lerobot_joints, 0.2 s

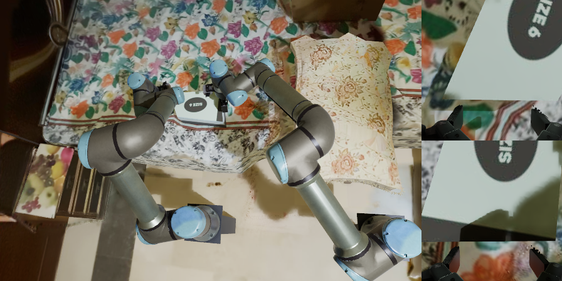R joints 127 -29 48 -113 -84 121, 585 292 94, -2 12 -99, 99 12 0, 88. L joints 103 -56 101 -138 -97 -100, 580 589 93, 5 -11 -99, -92 -39 0, 88. Camera -6 -6 1372, 28 26 -92, 7 -97 -25
{"right_j1.pos": 127.0, "right_j2.pos": -28.6, "right_j3.pos": 48.3, "right_j4.pos": -113.0, "right_j5.pos": -84.1, "right_j6.pos": 120.6, "right_grip.pos": 100, "left_j1.pos": 103.1, "left_j2.pos": -55.5, "left_j3.pos": 101.2, "left_j4.pos": -137.8, "left_j5.pos": -96.8, "left_j6.pos": -99.7, "left_grip.pos": 100}

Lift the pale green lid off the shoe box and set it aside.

{"right_j1.pos": 127.2, "right_j2.pos": -27.6, "right_j3.pos": 47.9, "right_j4.pos": -113.5, "right_j5.pos": -84.1, "right_j6.pos": 120.8, "right_grip.pos": 100, "left_j1.pos": 102.8, "left_j2.pos": -54.7, "left_j3.pos": 101.6, "left_j4.pos": -139.0, "left_j5.pos": -96.8, "left_j6.pos": -99.9, "left_grip.pos": 100}
